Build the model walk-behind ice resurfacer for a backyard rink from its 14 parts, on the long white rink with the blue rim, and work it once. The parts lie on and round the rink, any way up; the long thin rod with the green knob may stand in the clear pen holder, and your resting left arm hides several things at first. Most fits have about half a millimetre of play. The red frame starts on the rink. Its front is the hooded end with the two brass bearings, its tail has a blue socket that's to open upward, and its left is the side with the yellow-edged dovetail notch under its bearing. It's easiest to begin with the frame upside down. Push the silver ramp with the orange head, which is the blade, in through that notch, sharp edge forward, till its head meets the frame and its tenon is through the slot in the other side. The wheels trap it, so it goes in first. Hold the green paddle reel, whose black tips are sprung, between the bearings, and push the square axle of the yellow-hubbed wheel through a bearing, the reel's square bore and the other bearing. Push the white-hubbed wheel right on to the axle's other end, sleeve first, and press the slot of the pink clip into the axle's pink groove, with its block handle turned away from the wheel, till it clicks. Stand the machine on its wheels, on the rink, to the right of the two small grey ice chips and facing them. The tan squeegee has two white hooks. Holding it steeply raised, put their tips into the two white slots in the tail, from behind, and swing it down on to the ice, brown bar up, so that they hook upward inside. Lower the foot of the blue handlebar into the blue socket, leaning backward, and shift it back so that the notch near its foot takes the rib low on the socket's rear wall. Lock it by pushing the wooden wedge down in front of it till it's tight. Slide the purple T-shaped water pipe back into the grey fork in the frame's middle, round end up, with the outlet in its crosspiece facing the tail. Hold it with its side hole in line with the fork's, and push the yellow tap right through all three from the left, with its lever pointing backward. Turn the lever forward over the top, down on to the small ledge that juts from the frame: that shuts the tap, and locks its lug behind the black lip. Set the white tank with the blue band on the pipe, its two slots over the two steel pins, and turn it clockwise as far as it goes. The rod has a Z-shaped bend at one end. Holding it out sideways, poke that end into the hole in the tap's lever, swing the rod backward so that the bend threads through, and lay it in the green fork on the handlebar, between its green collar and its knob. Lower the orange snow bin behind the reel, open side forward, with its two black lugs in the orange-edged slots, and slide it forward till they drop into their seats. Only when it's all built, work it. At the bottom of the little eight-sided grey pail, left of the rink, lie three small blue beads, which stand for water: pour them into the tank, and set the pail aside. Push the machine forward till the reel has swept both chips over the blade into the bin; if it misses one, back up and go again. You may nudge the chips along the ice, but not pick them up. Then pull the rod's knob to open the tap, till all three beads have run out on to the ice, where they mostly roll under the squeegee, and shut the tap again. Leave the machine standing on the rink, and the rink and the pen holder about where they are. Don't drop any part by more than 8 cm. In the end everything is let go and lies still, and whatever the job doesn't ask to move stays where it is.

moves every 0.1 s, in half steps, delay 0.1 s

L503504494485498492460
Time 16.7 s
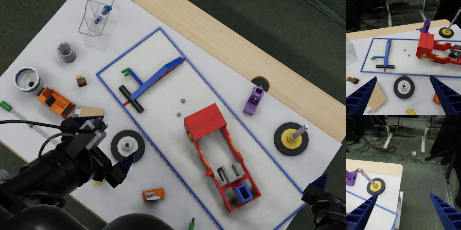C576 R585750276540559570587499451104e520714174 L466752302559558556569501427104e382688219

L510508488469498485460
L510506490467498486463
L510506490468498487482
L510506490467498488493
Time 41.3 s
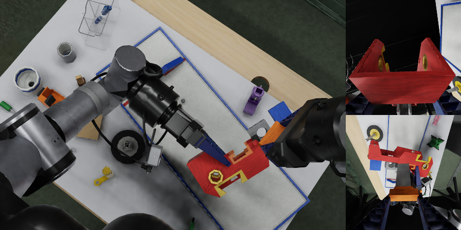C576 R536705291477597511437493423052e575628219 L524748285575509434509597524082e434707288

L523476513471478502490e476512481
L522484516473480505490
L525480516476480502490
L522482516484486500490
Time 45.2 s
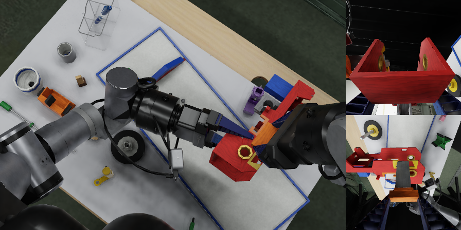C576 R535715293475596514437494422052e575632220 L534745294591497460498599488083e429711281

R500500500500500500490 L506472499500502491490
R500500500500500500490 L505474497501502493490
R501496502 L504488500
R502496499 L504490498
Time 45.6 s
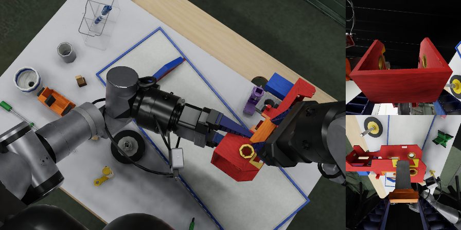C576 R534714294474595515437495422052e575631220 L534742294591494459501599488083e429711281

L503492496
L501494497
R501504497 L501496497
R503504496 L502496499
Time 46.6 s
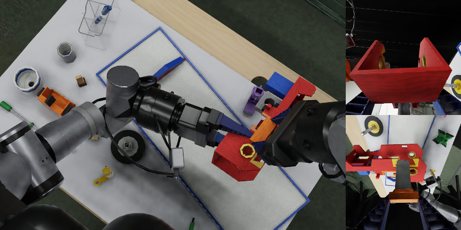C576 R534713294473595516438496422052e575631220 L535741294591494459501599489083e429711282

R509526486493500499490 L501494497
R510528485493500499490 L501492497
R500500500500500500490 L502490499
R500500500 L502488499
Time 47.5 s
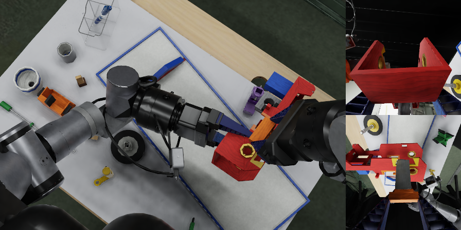C576 R534714295472595515439495421052e575632221 L535742294591494459501599489083e429711282

R513508491493500499490 L501496497
R516508487493498499490
R519508485492498498490
R520510487492500498490
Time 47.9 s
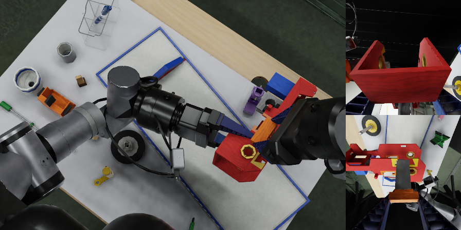C576 R535713293471595512440492420052e575632221 L535740294591492458503599488083e430711281

R515504494495498498490 L498512501
R512500493493498499490 L498512501
R509500495 L498510501
R503506496 L498506501
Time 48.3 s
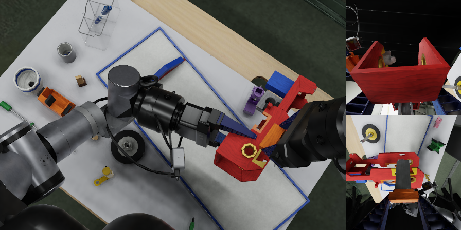C576 R538714291473596507441489420052e575633222 L535740294591492458503599489083e430711282

R498512496 L499506503
R498512496 L499506503
R498512496 L499506503
R498514496 L498504501
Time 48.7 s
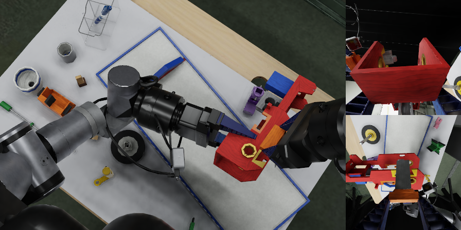C576 R538715291472596507441488420052e575633222 L535740294591492458503599488083e430711282

R500516496 L498504501
R498516496 L499504503
R498516496 L499504503
R498514496 L498504501
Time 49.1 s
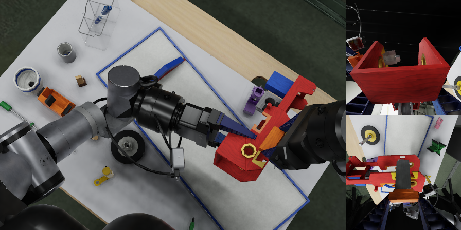C576 R539717291473596507440489420052e575634222 L535740294591492458503599488083e430711282

R498516496 L500504500
R496518497 L501504502
R495516496 L501504502
R495514496
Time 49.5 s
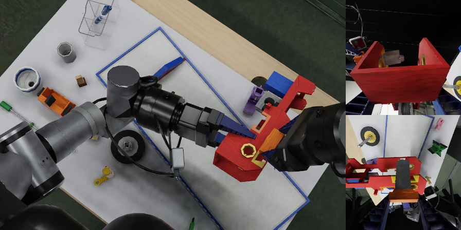C576 R539720290473596507440489421052e575636222 L535740294591493459503599488083e429711282

R495516496
R495514496
R494514497
R495516498
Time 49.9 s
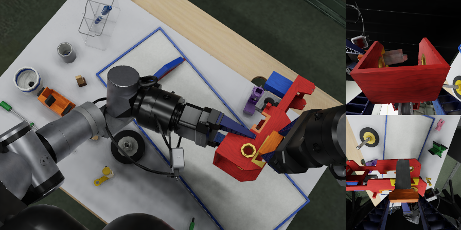C576 R539722290473596507440489420052e575636222 L535740294591493459502599489083e430711282

R498516496
R498516496
R498516496
R498514496
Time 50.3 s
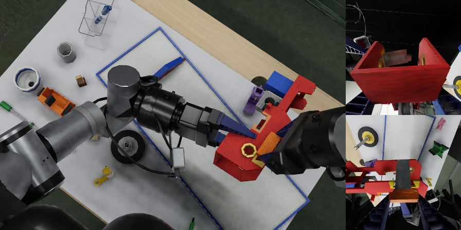C576 R538725290472596507441489420052e575638222 L535740294591493459503599489083e430711282

R498514496
R498516496
R500516496
R497516495
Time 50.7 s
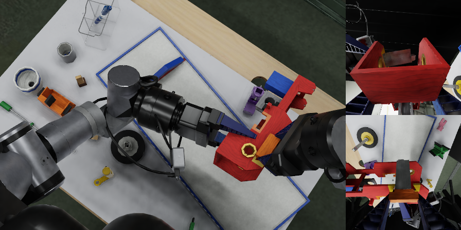C576 R538727289472596507440488420052e576639222 L535740294591493459502599489083e430711282

R497516495
R497514495
R497516495
R499520494
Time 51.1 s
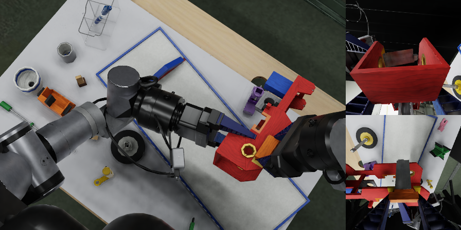C576 R538729289472596507441489420052e576640222 L535741294591494459502599489083e430711282

R499520494 L500496500
R499516494 L500492500
R498512492 L502490499
R500512491 L502490499
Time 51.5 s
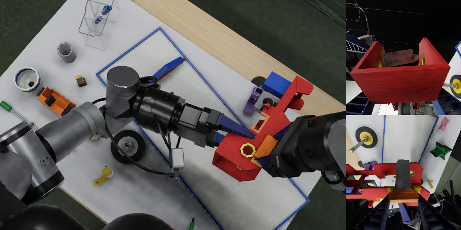C576 R538730290472596508441489420052e576641222 L535742294591494459501599488083e429711282

R500510491 L502490499
R500510491 L502488499
R501510493 L502488499
R501510493 L504490498
R501510493 L504490498
R501508493502498508490 L502488499
R499506494505498513490 L502488499
R498504496507500517490 L504490498
R499502498507500517490 L502490499
R499500498507500517490 L502490499
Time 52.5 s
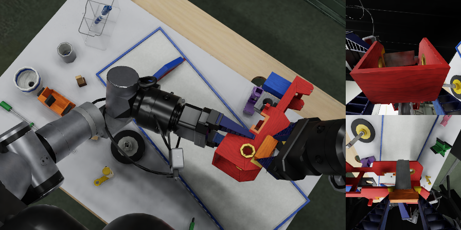C576 R538730289463592512443488418052e578643219 L534742294591494459501599488083e429711282

R498498501507500517490 L503492501
R497506499503502510490 L502492499
R498514496e502530492 L502494499
R498512496e502530492 L502494499
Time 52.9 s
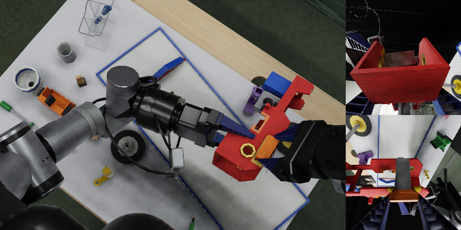C576 R538730290456589515444486418052e579647216 L535742294591494459501599489083e429711282

R497514495 L501492497
R499516494 L504490498
R499520494 L504490498
R501520493 L504488498
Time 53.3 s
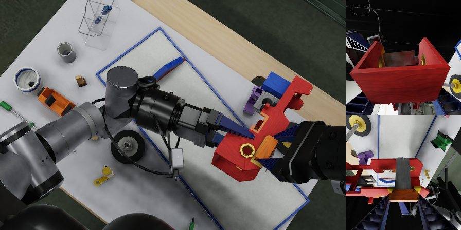C576 R538730290456588516444486418052e580650215 L534743294591495459500599488083e429711281

R501518493 L504484498
R500516491e501518497 L504484498
R500514491e501518497 L505482497
R500514491 L504482495499502494490
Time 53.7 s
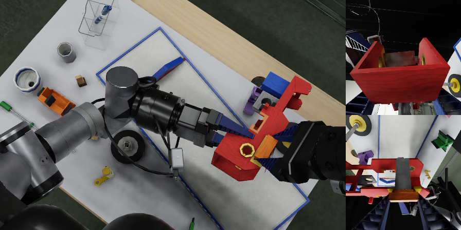C576 R538731290455588516444487418052e580652214 L534743295591495460500599488083e429711281

R500514491 L504482495499502494490
R500514491 L505482497
R501512493 L505480497
R501512493 L505480497
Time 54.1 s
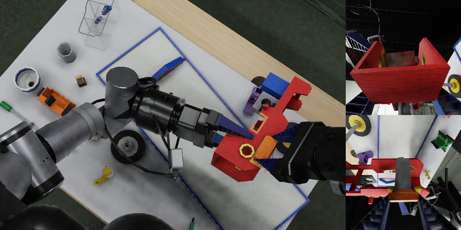C576 R538731290455588516444487418052e580652214 L534743294591495459500599488083e429711281

R501512493 L505480497
R500506496500500504490 L505480497
R498500496500500509490 L505480497
R500502496499502507490 L505480497
R500512496 L504486498
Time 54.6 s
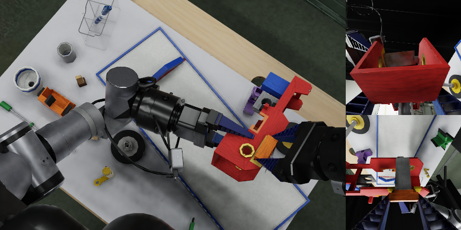C576 R538730290452586517445486418052e580653214 L534743294591494459501599488083e430711281

R498520492 L504488498
R498520492e499528494 L504490498
R497524490e497532495 L503490496
R497528490 L503488496
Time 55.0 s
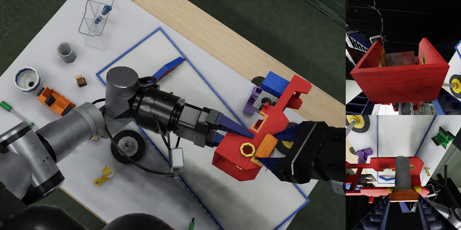C576 R538731290452586518444486418052e580655213 L534743295591494460501599488083e430711281

R499526489 L503486496
R500500500500500500490 L503486496
R500500500 L505484497
R501502497 L505486497
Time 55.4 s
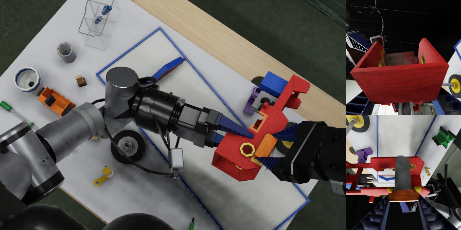C576 R538730291452586519444486418052e580657212 L534742295591494460501599488083e430711281

R500506496 L502490495
R499504494 L502490495
R499504494 L502492495
R499506494 L502492495
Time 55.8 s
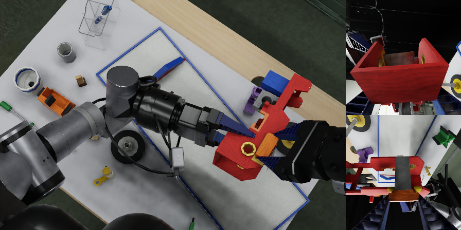C576 R538730291452586519444487418052e580656212 L535742295591494459501599488083e430711282

R499506494 L500494496
R500506496 L501494497
R498508496 L501494497
R498508496 L501496497
R498508496 L501496497
R498498496 L501496497
R498490496 L501496497
R499492498
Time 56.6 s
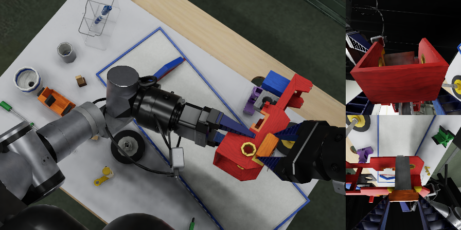C576 R538729290452586519444486418052e580656212 L535741294591493459502599488083e430711282

hold
L499504498
L499504498
L500504500
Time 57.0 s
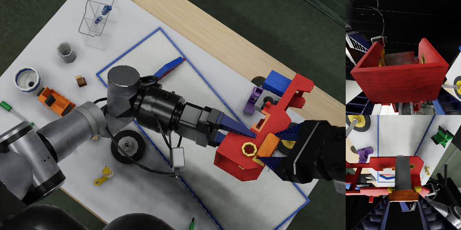C576 R538728290452586518444486418052e580655212 L535740294591492459503599488083e430711282

L498506501
L497506499
L499504498
L499504498
L497506499
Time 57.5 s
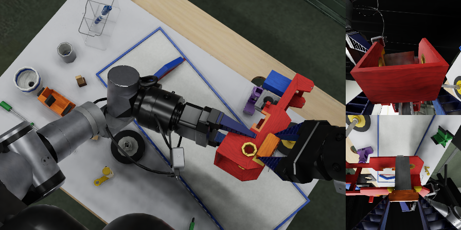C576 R538728290452586518444486418052e580655212 L535740294591492459503599488083e430711282

L497506499
R496492500 L500506500
R496480500 L500506500
R494484501506500511490 L498506501
R492492502511502521490 L496512502
